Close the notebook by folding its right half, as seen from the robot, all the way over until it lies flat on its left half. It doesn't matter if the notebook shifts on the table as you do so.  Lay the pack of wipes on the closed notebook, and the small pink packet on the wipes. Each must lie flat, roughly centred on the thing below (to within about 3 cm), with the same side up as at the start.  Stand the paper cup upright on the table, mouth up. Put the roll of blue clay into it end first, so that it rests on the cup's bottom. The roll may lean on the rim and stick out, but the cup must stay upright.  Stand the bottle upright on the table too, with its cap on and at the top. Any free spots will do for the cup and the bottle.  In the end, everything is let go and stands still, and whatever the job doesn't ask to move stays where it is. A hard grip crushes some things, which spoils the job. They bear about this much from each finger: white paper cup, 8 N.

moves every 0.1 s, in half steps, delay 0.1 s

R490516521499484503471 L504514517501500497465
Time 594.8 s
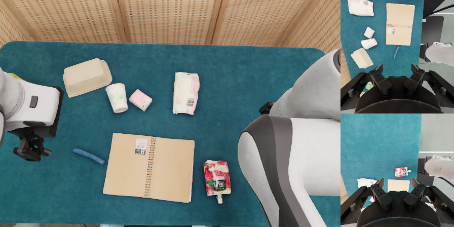C568 R556643285500600497497497400085e552557169 L431641292501600501497501400085e427557172

R482532541500468507471 L508526533499500496465
R465554552498454511474 L518550545498502487468
R452568554496448515484 L529572550496502476477
R442576546494446516494 L540588545494504470486
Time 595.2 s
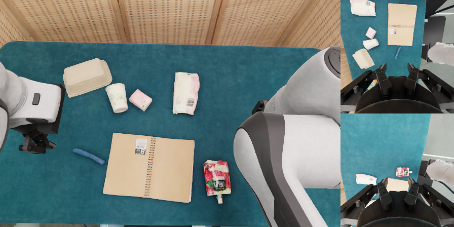C568 R554647289499600498512498401058e554555174 L432643295503600502497502400060e427556176

R436578538494446516500 L544598540494504466495
R435578532496446515500 L546600529494504466500
R434578527497446517500 L547600524496504465500
R435578522497446517500 L545598518497504466500
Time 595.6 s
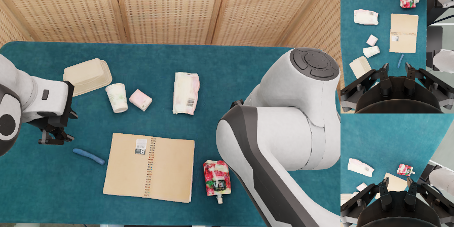C568 R545658294494600495539498408055e557551186 L438655300519598500496501400050e424552188

R436582516497446517500 L546598515497504466500
R440584514498446516500 L544598512498504468500
R440586511498446516500 L544600509498504468500
R442588510498446516500 L542602506498504468500
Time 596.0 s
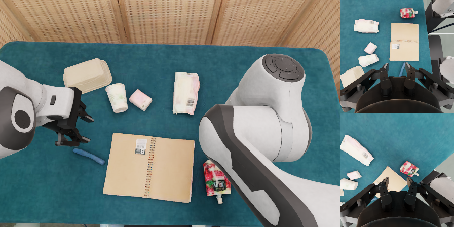C568 R536669296489599491563500422055e557549198 L445668302536593498495500400050e423550200

R442590507497446517500 L541602504499504469500
R447590507498446516500 L538604503497504471500
R450592507497446514500 L537604502498504472500
R453592509497446514500 L536604503498504472500
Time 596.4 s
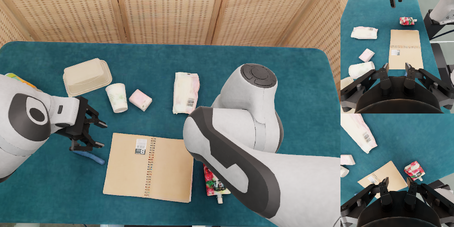C568 R528681296485598486582505443055e554549211 L452681301552585496494499400050e424549215

R455594511497446514500 L533602507498504472500
R463594513497448514500 L533598507498506472500
R468588514499454513500 L531590506497506473500
R474578512499462510500 L526576507499506477500
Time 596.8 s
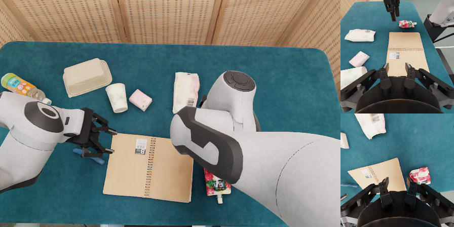C568 R522693296483597481594510467055e549551224 L457694300563577495492500400050e429552230

R481566511500470507500 L522564507499504484500
R484554508500476507500 L516550506499502488500
R486544507499482506500 L513540506499502491500
R487538506501486504500 L515532504500502493500
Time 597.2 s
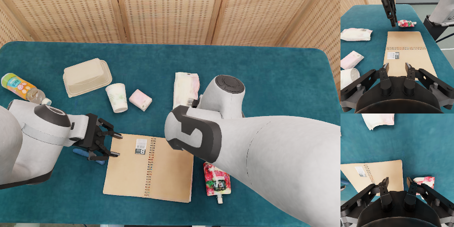C568 R521702296483596477597513481055e545554233 L460702299568573493491499400050e433556242

R487532506501490504500 L515526504500500493500
R489530505501490504500 L514524503501500494500
R489528505501490504500 L514524503501500494500
R492528506501492504500 L513524501501500494500
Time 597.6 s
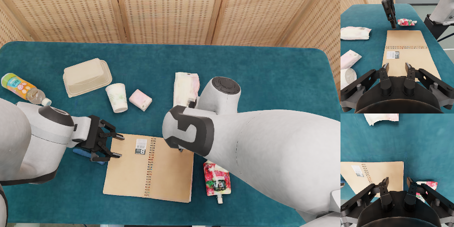C568 R520706296483596476598514487055e543556237 L461705299568573493491499400050e434558246

R492526506502494503500 L511522502501500494500
R493520504 L509518503
R493514504 L508512504
R495510503 L506510506
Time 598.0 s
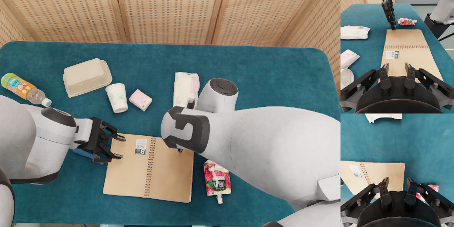C568 R519708297484596475598514490055e542557239 L461707299569572493491499400050e435559247

R495508503 L506508506
R495508503 L506508506
R495508503 L508508504
R495508503 L508508504
R497508502 L505506504
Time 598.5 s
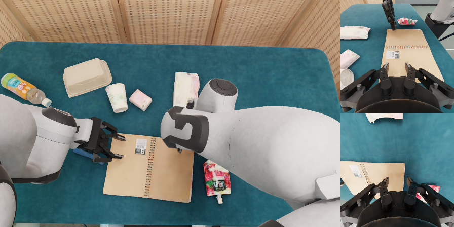C568 R519709297483596476598515490055e542557240 L462708299569572493491499400050e435559248

R498506501 L504504502
L504504502
L504504502
L504504502
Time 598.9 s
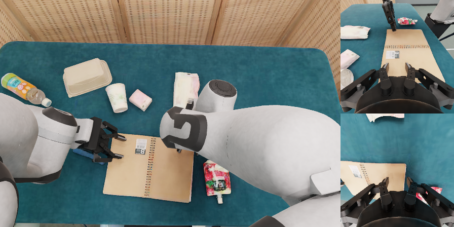C568 R518710297483596476598515490055e541558240 L462708299569572493491499400050e435559248

L504504502
L504502502
L504502502
hold
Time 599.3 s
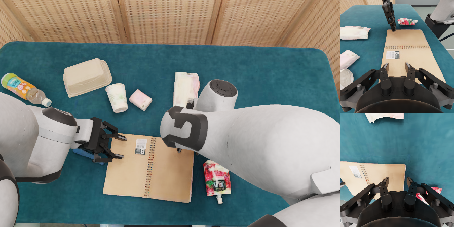C568 R519710297483596476598516490055e541558241 L462708299570571493491500400050e435559249

hold
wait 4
R502502503498498501500 L500506500
R503508505498494501500 L502510499
R504514507 L502514499
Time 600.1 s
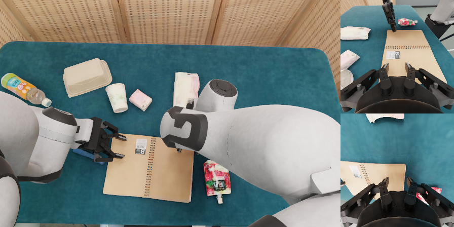C568 R519710297483596476598516491055e541558241 L462708299570571493491500400050e435560250

R503520505 L502516499
R502522506 L500516500
R501522504 L498516501
R499522506 L498516501
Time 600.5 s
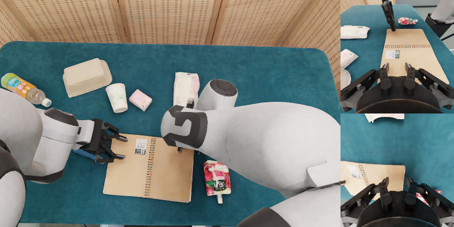C568 R519711298483595475598516493055e541559242 L463710299570571493491500400050e436561251

R499522506 L498514501
R497520507 L498516501
R496520505 L498516501
R486520504 L498524501
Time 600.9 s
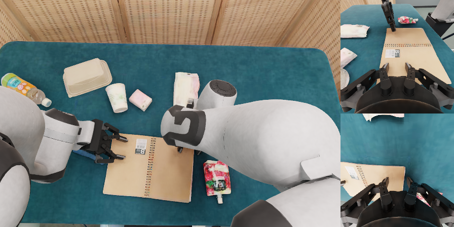C568 R519713298482595475598516492055e541560244 L463712299571570493491500400050e436562253

R478520503 L500532500
R469518501 L500532500
R461516499 L500532500
R457514500 L500532500
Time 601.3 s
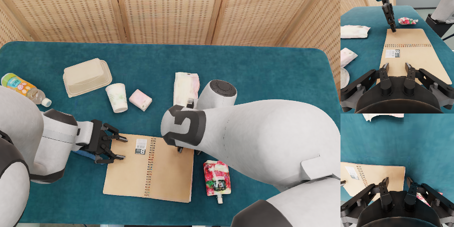C568 R519713298482595475598516492055e541560244 L463712299572569494492500400050e436562253

R454512499 L500532500499502506500
R457510497 L500532500499502506500
R463508496 L500532500499502506500
R475502495 L500532500500502507500
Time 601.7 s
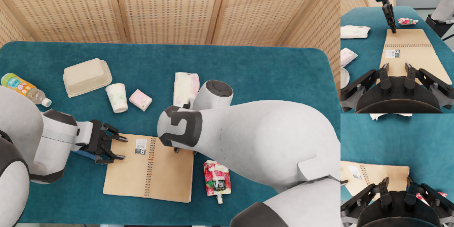C568 R516712298482595475598517493055e540560244 L462712299572569494492500400050e435562253

R475496495 L500532500500502507500
R477484494 L500532500500502507500
R478474493 L500532500500502507500
R476452492 L500532500500502507500
R474434493 L500532500500502507500
R473432492 L500532500500502507500
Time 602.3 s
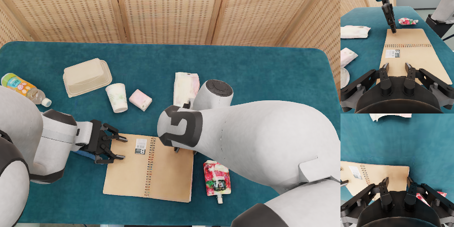C568 R516711298482595475598517493055e541559243 L462712299573569494492501400050e435562254

R471430488 L500532500498502508500
R469436487 L502532499498504508500
R470444484 L502532499498504508500
R470452484 L502532499498504508500
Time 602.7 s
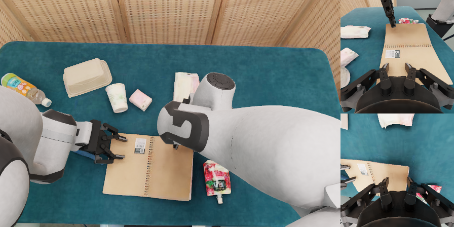C568 R515704299481595476598517492055e543556238 L462712299573569495492501400050e435562254

R470460484 L502532499498504508500
R471466486 L502532499498504508500
R473468484 L502532499498504508500
R473470484 L502532499498504508500
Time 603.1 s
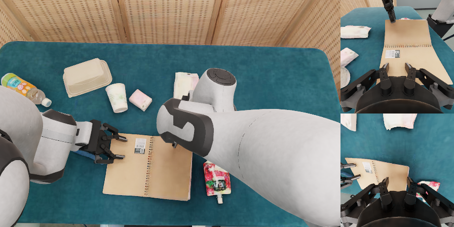C568 R514699299481595476598518492055e544555234 L462712299573569495492501400050e435562254

R473472484 L502532499498504508500
R476478485 L502532499498504508500
R477484484 L502532499498504508500
R480490484 L502532499498504508500
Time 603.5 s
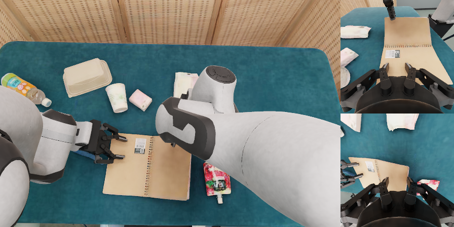C568 R513696299481595476598518492055e545554232 L462712299573569495492501400050e435562254

R482492483 L502532499498504508500
R482494483 L502532499498504508500
R482494483 L502532499498504508500
R482494483 L502532499498504508500
R482494483 L502532499498504508500
R462470487 L502532499498504508500
R442448488 L502532499498504508500
R433438490 L502532499498504508500
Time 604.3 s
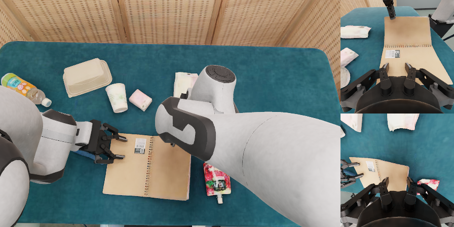C568 R512695299481595476598518492055e545553231 L462712299573569495492501400050e435562254

R415432492 L502532499498504508500
R401432492 L502532499498504508500
R412452491 L502532499498504508500
R405464491 L497508481498504501500
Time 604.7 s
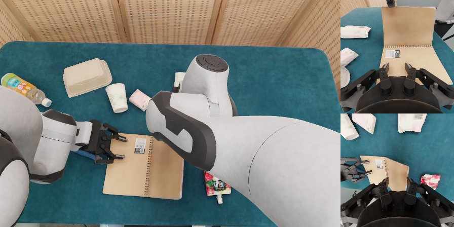C568 R505685300481595476598518492055e546552226 L462712299573569495492501400050e435562254

R403474492 L493482464497504495500
R426488494497500495500 L492482462497504495500
R437492496497502495500 L506462448496504491500
R449496496494504494500 L522442440497504488500
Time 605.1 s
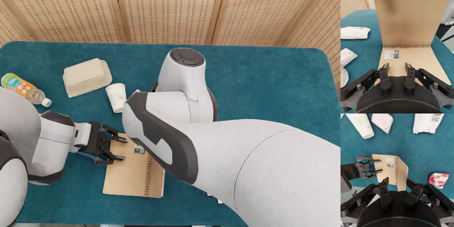C568 R492679300481596478598518494055e544552224 L462711298574567494492500400050e435562253

R450496497494504494500 L535428433498504487500
R447498497494504494500 L547422426499504484500
R446502498494502494500 L555424420499502484500
R450504497494502494500 L554434423497502485500
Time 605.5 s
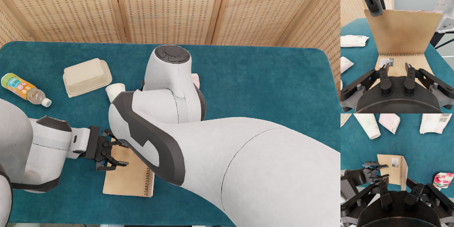C568 R485678300481596478598518494055e542552225 L468705291580560493491500400050e433559248

R447508497494502494500 L538452441499500491500
R446510498494502494500 L521468459
R447510497494502494500 L511480473
R452512496494504494500 L507486481
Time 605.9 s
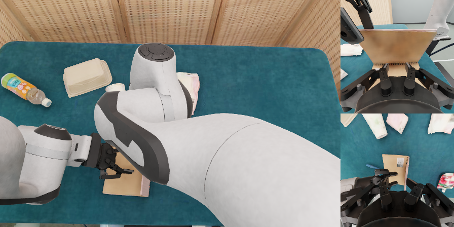C568 R478677301481596478598518494055e540553227 L473699285583556492490501400050e432556242

R462494497494504494500 L505490482
R471478496494504494500 L505490482
R506470513498500494530 L493488476
R539468529502498492530 L483484468
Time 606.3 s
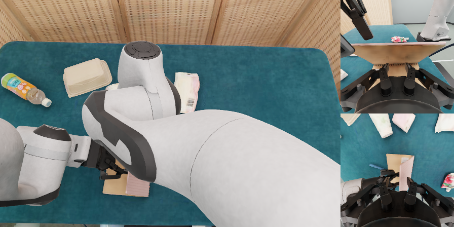C568 R472676301481595477598518494057e538554229 L473699285583555493491501400050e432555241

R559474535503496491527 L478484464
R581490542505492489517 L466482463
R592504544508490490507 L454484461
R597514544509488489500 L449484460
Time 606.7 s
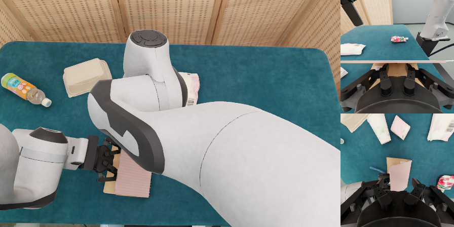C568 R478673307483596479598517496085e539554229 L470698283583556493492500400050e431555239

R577516533508490487500 L458486463
R576526531509488489500 L460492462
R575536534511488488500 L459498460
R582546539514486488500 L453504459
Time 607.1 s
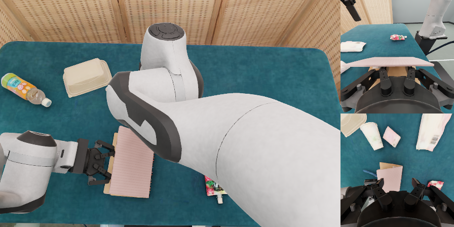C568 R488675313486597482599514501084e541554231 L464698281583556494493501400050e428554238

R572542532511488488500 L461504463
R573546533511488488500 L463514462
R574550535512488489500 L464522461497506499500
R579556539514488488500 L461530459496506501500
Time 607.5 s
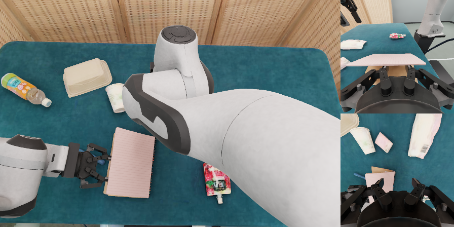C568 R498680319490599487599511506084e541555234 L458699279583556495493502400050e426554239

R566548530511490491500 L467526462496506501500
R565554529511488491500 L469528465496506501500
R563558530512486489500 L472530466497506499500
R570566533514486488500 L471532467497506499500
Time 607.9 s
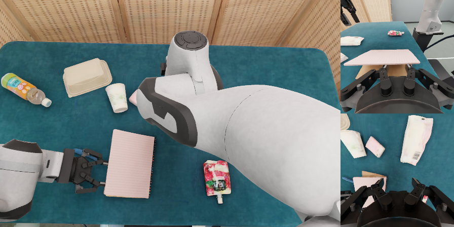C568 R506687324493599492599508511084e541557238 L454703276582556495493501400050e425556243

R560558525511488488500 L476528471497506499500
R552568520508490490500 L477524477496506501500
R544576519508490490500 L479522483496506501500
R542588520509490492500 L478522488497506499500
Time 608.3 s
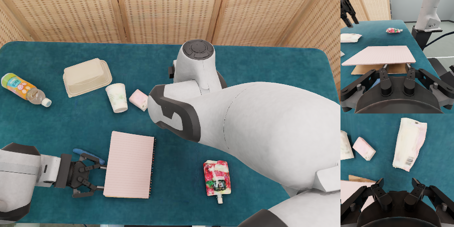C568 R514696328496600497599504516084e541559243 L451707273582556495493501400050e424559248

R536574514507492493500 L481516489
R527550508503494493500 L476514489
R519524504503496493500 L472512490
R512506504503496493500 L454506492
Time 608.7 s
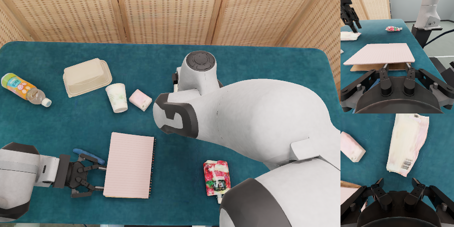C568 R518706330498600499598503518084e540563249 L449710274582556495492501400050e424561251

R509498506504496495500 L440500492
R508498504502498496500 L433478504497504507500
R509498503 L435462514498504511500
R509498503 L451454516496502512500
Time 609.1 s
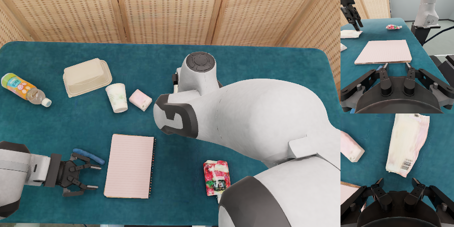C568 R518706330498600499598502519084e539563250 L441710275582557494492502400050e422561252

R509498503 L468446517497502514500
R509498503 L478446510497502514500
R509498503 L482452505497502514500
R509498503 L486460500497502514500
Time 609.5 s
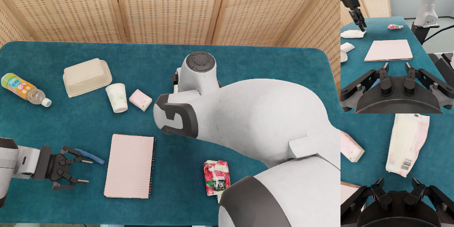C568 R518706330498600499598502519084e539563250 L435704279580560494491502400050e420558246

R507498503 L488468493497500514500
L491474489494500513500
L493476486494500513500
L494478487496502512500
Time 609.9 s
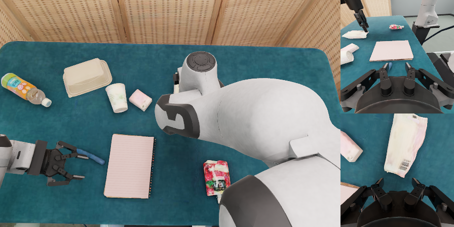C568 R519706331499600500598501520084e540563250 L433700281578563495491502400050e420555239

L494478487496502512500
R496500498 L496482486496502512500
R496500498 L497488485497500509500
L501492483497500509500
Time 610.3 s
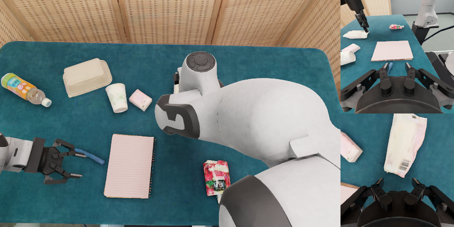C568 R519706331499600500598501519084e540563250 L432697282576564494491502400050e420554236

L501498480496500508500
L501498480496502508500
L499500481496502508500
L501500483496502508500
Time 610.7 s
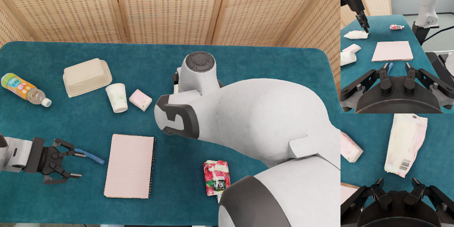C568 R519706331500600500598500519084e539563250 L432697282576564495491502400050e420553234

L501498483496502508500
L501498483496502508500
L501498483496502508500
L501498483496502508500
L501498483496502508500
L500498486497500507500
L501498490
L501498494
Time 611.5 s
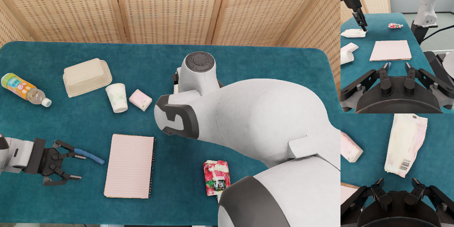C568 R519706331500600500598500519084e539563250 L432697280575566493491500400050e420553233

hold
hold
hold
hold
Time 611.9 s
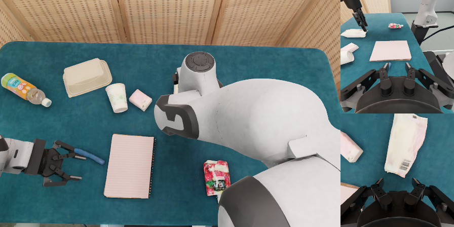C568 R519706331500600500598500519084e539563250 L432696280574566493491500400050e420552231

hold
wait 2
R501520497
R502540496500498500500
R498552497
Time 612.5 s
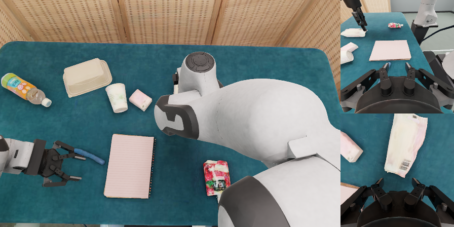C568 R519707331500600500598500519084e539564250 L432697280574567493491500400050e420552231

R493558500
R477550506
R463538510
R453526517500500500500
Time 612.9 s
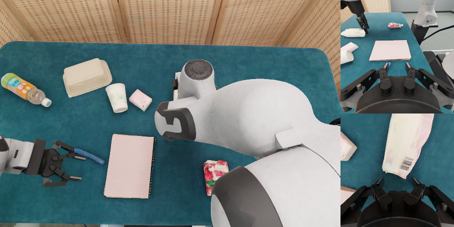C568 R519713329500600500598500520084e538566253 L432697280574567493491500400050e420552231

R451516521500504500500
R461514528500518500500
R473512532498530501500
R486512541498542501500
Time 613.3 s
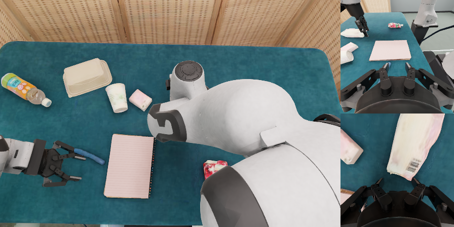C568 R513714330500600501599500516084e535568254 L432697280574567493491500400050e420552231

R495514547497550499500
R500514550496554501500
R500514550494556502500
R501514548494548502500 L489486505494486506535
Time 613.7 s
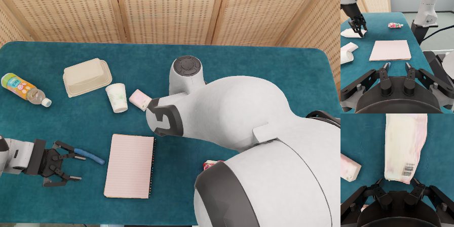C568 R513714336501600503600500492084e534569256 L432697280574567493491500400050e420552231

R501514545494538502500 L481470511489472509535
R498514530494524502500 L472458519484462513532
R496514519494514502500 L469452526484456513524
R493514512494508502460 L466452532484452513515
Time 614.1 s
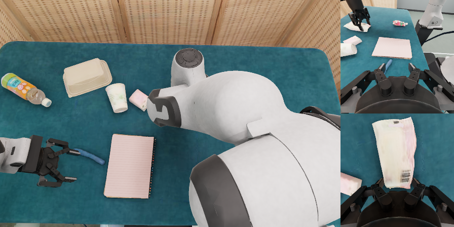C568 R514714341501600503597500475084e533571258 L429694282571571497504493400074e419551225

R493514507494506502460 L465458533486452514507
R485486496494504502460 L462464533483452514500
R478462481494504502460 L462468533483452514500
R479460480494504502460 L474478522488466511500
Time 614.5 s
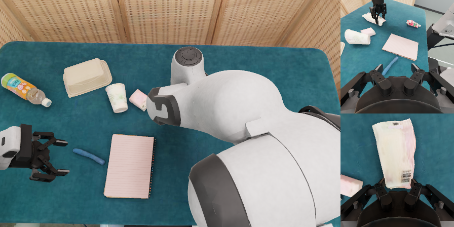C568 R514713341501600502596500473071e533571257 L423688288564576507528485405085e418550214

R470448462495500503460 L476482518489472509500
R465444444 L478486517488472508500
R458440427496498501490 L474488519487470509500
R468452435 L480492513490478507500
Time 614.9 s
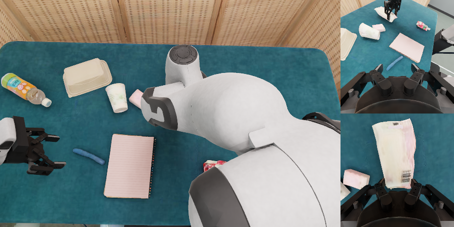C568 R509707338500600502596500473067e532568253 L420685291559580513544482412085e418549209

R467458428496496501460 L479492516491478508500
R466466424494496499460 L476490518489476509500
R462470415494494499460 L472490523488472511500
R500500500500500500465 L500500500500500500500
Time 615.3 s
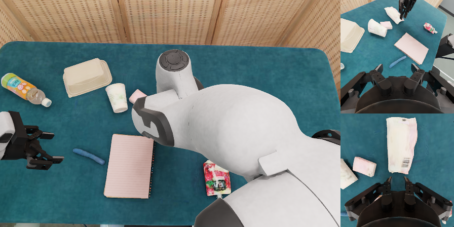C568 R502702329500600502597501475030e533563246 L417684294554583516555479419085e419549207

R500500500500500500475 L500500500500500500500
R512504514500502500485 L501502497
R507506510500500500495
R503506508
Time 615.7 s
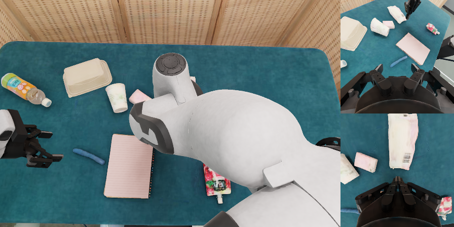C568 R501701327499600502597501475001e533562244 L417684295552584516557480421085e419549207

R503506508
R511510509499492498540
R518512512497486499540
R524518515497478499540
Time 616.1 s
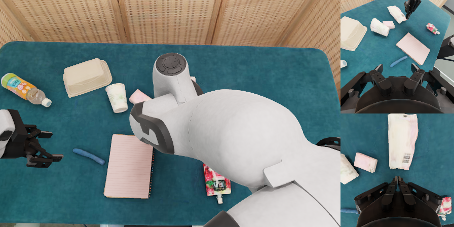C568 R502701328500600502597501476009e533562244 L416684295552584516557480421085e419549207

R526522517497474499540
R521524517497474499540
R514524517497476499540 L503502498
R508522516498480501540
